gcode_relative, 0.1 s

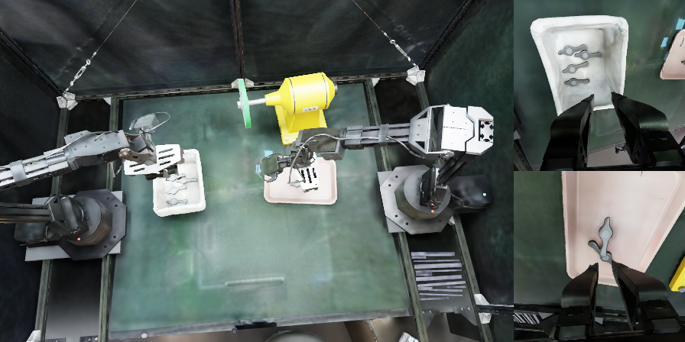R 82 -165 58, -11 -12 -99, 99 8 -12, 18. L 92 211 153, 2 -26 -97, 9 -96 26, 22. Camera -221 -6 1044, 32 -1 -95, -7 -100 -1

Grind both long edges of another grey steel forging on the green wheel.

T1 G91 G1 X0.0 Y0.0 Z-3.5 A0.0 B0.0 C-0.4 S17.2
T2 G91 G1 X0.5 Y-1.1 Z6.4 A-1.0 B-0.3 C0.0 S23.1
